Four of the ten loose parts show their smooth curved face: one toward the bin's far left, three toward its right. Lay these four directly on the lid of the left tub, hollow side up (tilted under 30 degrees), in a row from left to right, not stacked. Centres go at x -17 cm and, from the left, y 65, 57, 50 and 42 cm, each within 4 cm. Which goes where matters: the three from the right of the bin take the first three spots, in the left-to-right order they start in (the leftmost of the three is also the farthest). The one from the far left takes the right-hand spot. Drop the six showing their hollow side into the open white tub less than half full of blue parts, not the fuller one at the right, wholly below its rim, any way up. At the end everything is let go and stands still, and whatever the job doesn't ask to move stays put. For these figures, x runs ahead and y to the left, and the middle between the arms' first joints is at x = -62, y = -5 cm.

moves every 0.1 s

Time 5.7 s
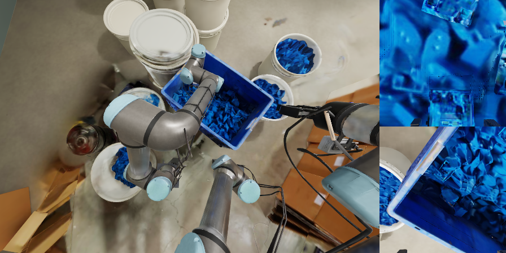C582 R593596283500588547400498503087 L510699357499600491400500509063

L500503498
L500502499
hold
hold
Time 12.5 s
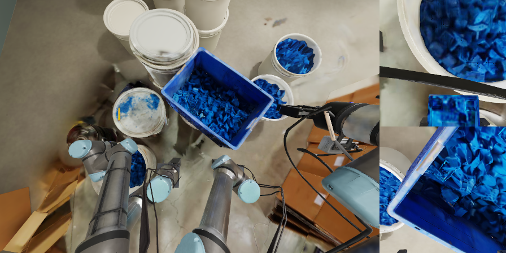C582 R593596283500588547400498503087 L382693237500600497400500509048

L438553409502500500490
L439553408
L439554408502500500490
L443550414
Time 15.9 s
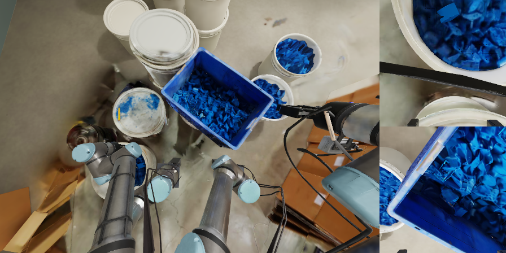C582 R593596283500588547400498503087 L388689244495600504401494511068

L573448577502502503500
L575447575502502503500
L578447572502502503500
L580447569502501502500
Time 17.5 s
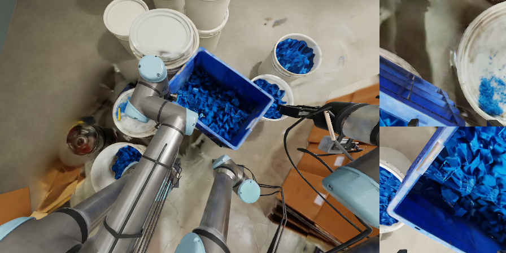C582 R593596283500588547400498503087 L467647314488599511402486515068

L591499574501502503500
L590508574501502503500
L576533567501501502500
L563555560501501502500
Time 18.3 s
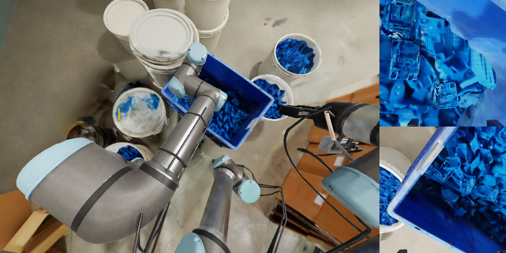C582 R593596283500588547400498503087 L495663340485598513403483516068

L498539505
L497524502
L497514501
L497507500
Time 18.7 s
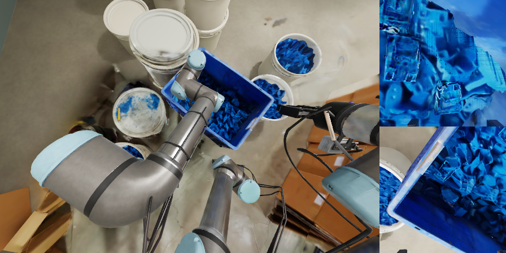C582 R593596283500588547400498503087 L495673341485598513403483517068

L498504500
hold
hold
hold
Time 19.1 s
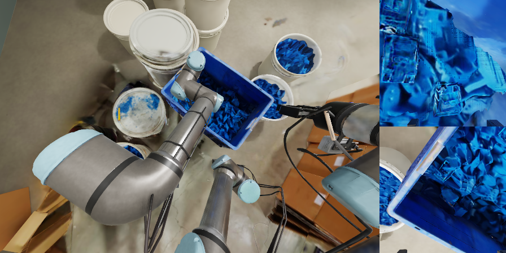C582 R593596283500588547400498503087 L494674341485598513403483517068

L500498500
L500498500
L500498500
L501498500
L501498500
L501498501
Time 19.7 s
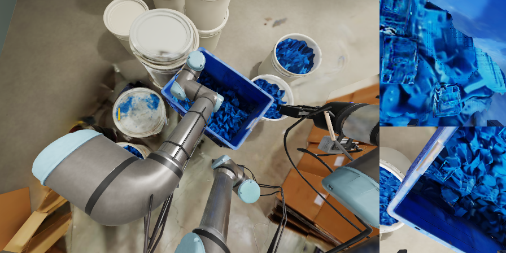C582 R593596283500588547400498503087 L494674341485598512403483517068

hold
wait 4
L499506500
L498511501500500499500
L495525504500500497500
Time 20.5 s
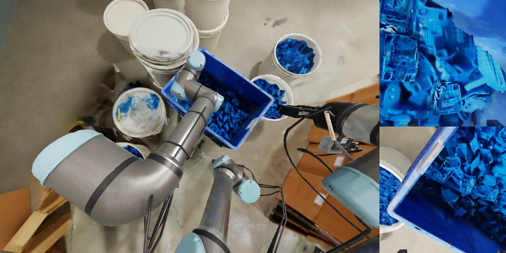C582 R593596283500588547400498503087 L495673342485598513403483517068

L492539505499500495500
L491551507499500495500
L490558507499500495500
L492552506499500497500
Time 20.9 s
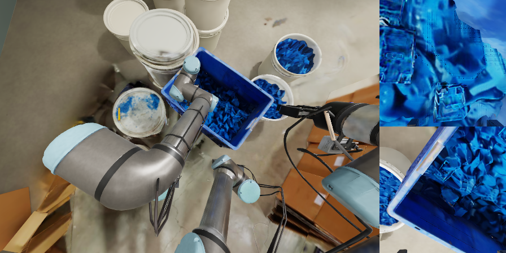C582 R593596283500588547400498503087 L493684344489599513402487517068

L493544504
L495530502
L497519501
L498511500
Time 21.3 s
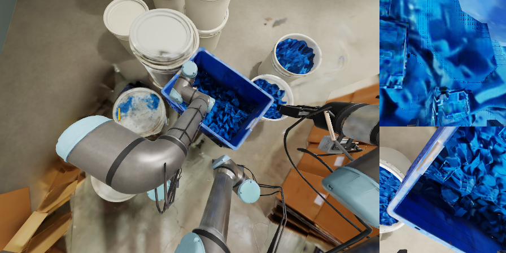C582 R593596283500588547400498503087 L492691345490599512402488517068

L498507499
L498504499
L498503499
L499503499
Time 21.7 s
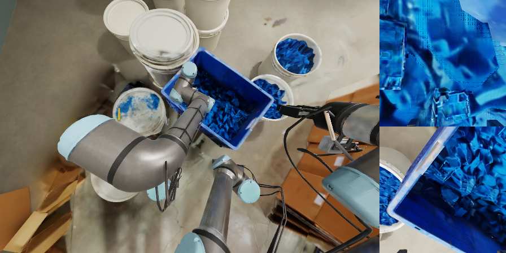C582 R593596283500588547400498503087 L492693345490599512402488517068

L499502499
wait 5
L500501500
L500502501
L500504501
L500505501
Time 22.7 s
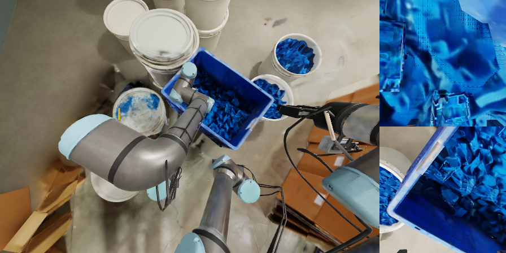C582 R593596283500588547400498503087 L491694344490599512402488517068

L499506501
L499507501
L499507501
L499507501
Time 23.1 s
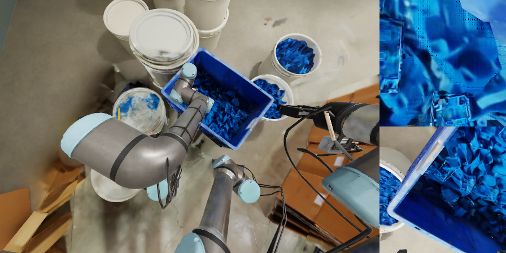C582 R593596283500588547400498503087 L491695345490599512402488517068

L499507501
L499507501
L499507501
L499507501
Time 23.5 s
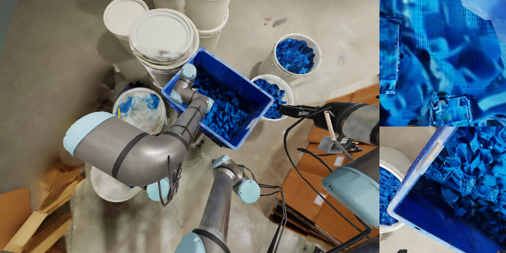C582 R593596283500588547400498503087 L491697345490599512402488517068

L499507501
L499507501
L499507501
L499507501
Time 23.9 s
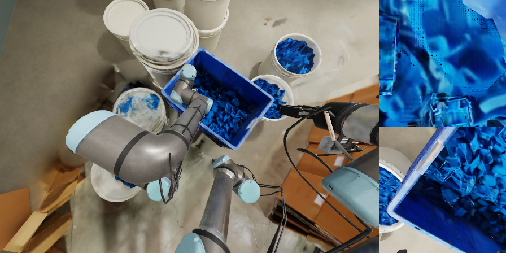C582 R593596283500588547400498503087 L491698345490599512402488517068

L499505500
L500504500
L500502500
hold
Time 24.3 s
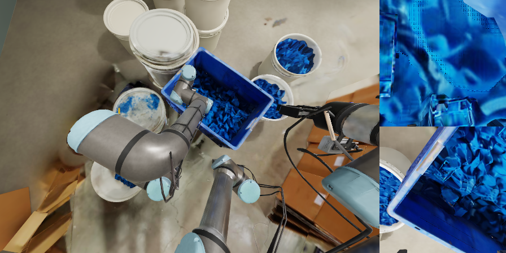C582 R593596283500588547400498503087 L491699345490599512402488517068

L500500500500500500466
L500500500500500500466
L500500500500500500466
hold
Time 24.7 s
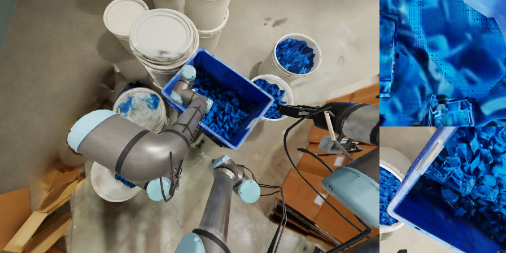C582 R593596283500588547400498503087 L491699345490599512402488517055

L500499500500500500475
L500499500500500500484
L500499500500500500484
L500499500500500500484
L501492499
L501485499
L503464497
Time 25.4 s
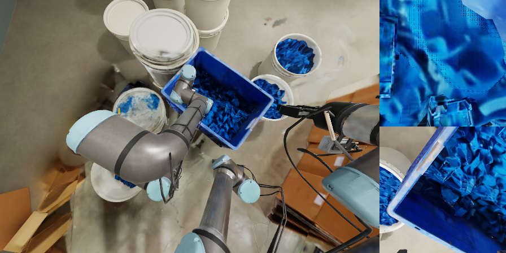C582 R593596283500588547400498503087 L491698345490599512402488517051

L505445496
L507421494
L508403492
L503392487
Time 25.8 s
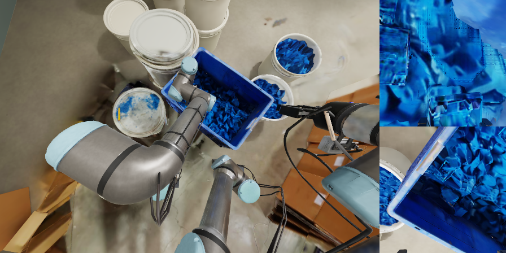C582 R593596283500588547400498503087 L492682343490599512402488517051

L498386482
L481393468
L466402456499500499490
L446426442
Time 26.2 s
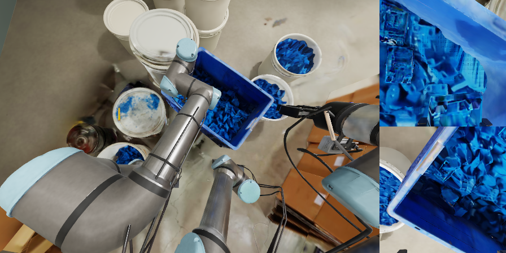C582 R593596283500588547400498503087 L489656337490599512402488517051

L431446433
L420471425498500498490
L414489422
L411503421
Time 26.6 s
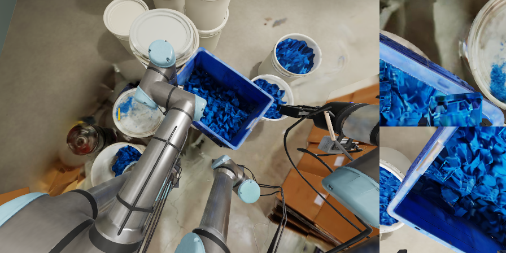C582 R593596283500588547400498503087 L473647323491599510402490517051

L410513421498500498490
L411521422
L412527422
L413534423498500498490
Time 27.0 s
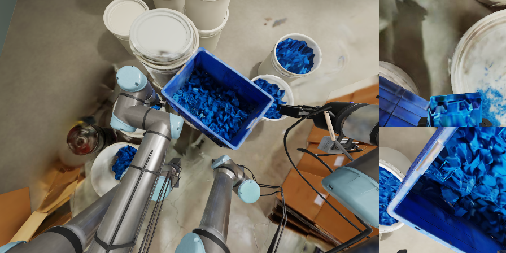C582 R593596283500588547400498503087 L449651301493599509402491517051

L414539424
L415544426
L416548427498500499490
L417550427
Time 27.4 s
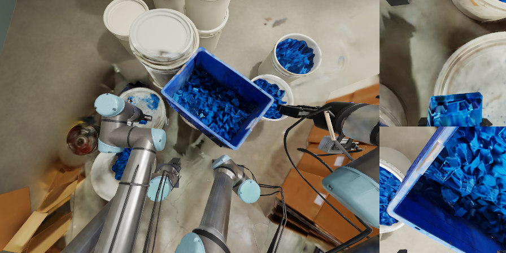C582 R593596283500588547400498503087 L428661284494600507402493517051

L418552427498500498490
L419553426
L420553425
L422554423498500498490
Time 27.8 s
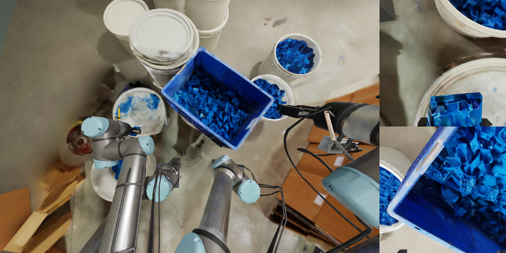C582 R593596283500588547400498503087 L408674266495600506402494517051

L424554421
L427554419
L429554417498500498490
L432554414
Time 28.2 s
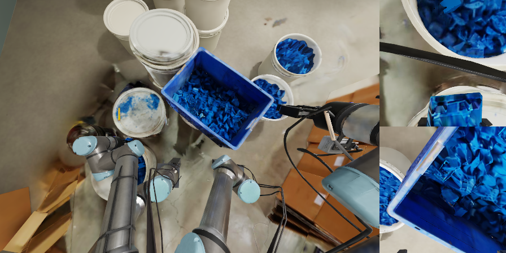C582 R593596283500588547400498503087 L390686247496600504402496517051

L434554412498500498490
L437554410
L438554409498500498490
L439554408
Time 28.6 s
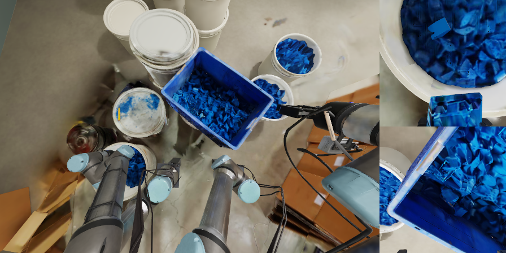C582 R593596283500588547400498503087 L374699226498600502402498517051

L439554408498500498490
L443550414
L447547420498500499490
L458538436
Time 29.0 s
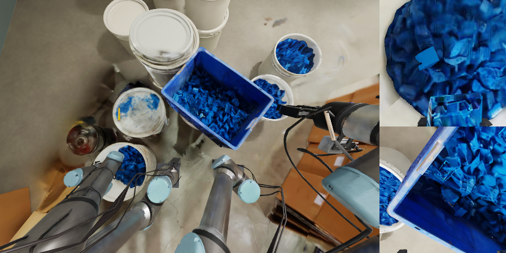C582 R593596283500588547400498503087 L361711206500600501402500517051

L467529450
L478519467
L486511481
L492506490
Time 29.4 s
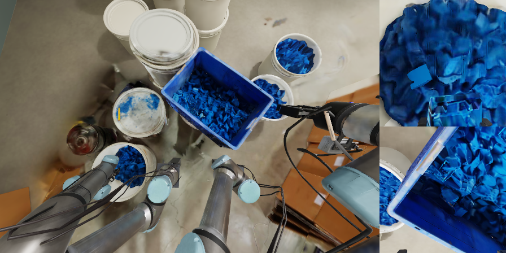C582 R593596283500588547400498503087 L355717196500600500402500517051

L495503495
L497501498
L498501499
hold
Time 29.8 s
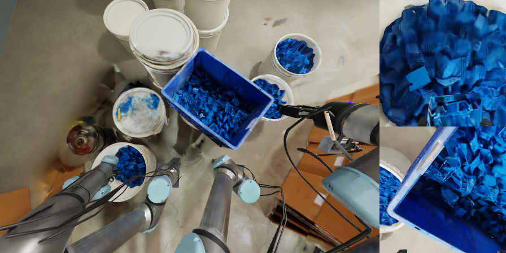C582 R593596283500588547400498503087 L354718195500600500402500517051

hold
hold
hold
hold
L500499500500500499514
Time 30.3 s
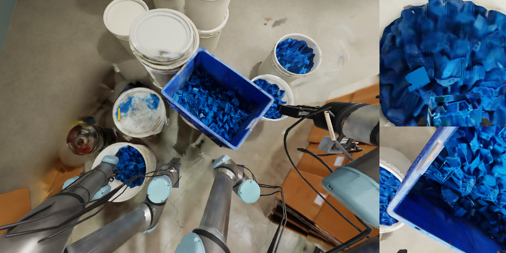C582 R593596283500588547400498503087 L354718195500600500402500517051

L500499500500500499514
L504496506500500499514
L508494511499500500514
L519485526499500500513
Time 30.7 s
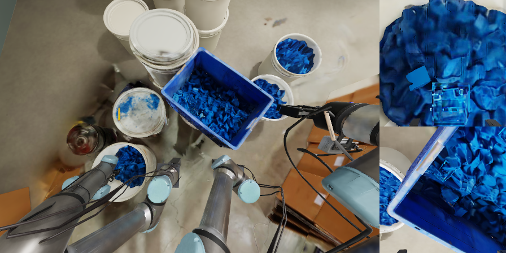C582 R593596283500588547400498503087 L354717197500600500402500517065

L529478540498501500500
L541468556
L551460569497502500500
L557455578497503500500
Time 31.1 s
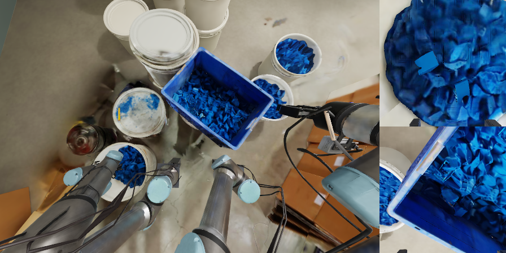C582 R593596283500588547400498503087 L362710209500600498402501518065

L562452583497503500500
L564451585496503500500
L565450586496503500500
L568450585496503500500
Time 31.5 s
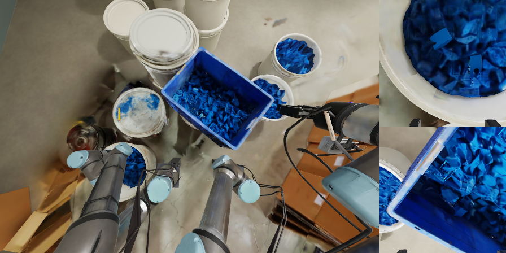C582 R593596283500588547400498503087 L377698230500600495402501521065

L569449584497503500500
L572448582497503500500
L576448578497503500500
L581447574497503500500
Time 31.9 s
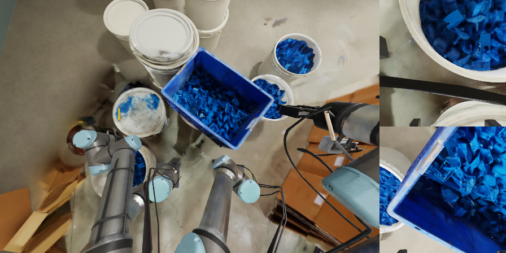C582 R593596283500588547400498503087 L394686250500600492403502523065

L585447569497503500500
L589447564497503500500
L592447559497503500500
L595448555497503500500
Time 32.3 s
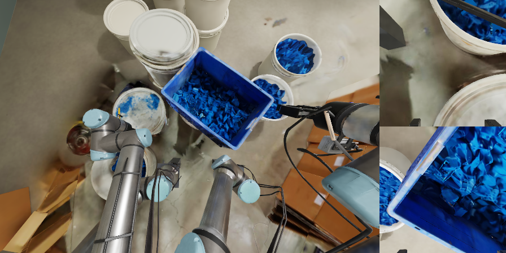C582 R593596283500588547400498503087 L414673266500599490403503525065

L597448552497503500500
L598449550497503500500
L599449550497503500500
L600452550497503500500
